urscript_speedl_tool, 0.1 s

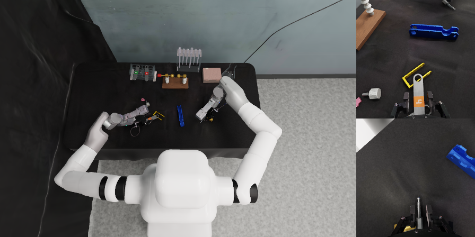R 167 1201 420, -29 91 -31, -75 -1 67, 19. L -160 1196 420, 65 68 33, 38 8 -92, 34. Camera 1245, 1 94 33, 100 -1 0

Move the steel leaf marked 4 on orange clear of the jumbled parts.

speedl(in_tool([-0.008, 0.002, 0.021, 0.03, 0.05, -0.11]), a=5) # right
rq_move(187) # right
speedl(in_tool([0.000, 0.000, 0.000, 0.00, 0.00, 0.00]), a=5) # left
rq_move(129) # left
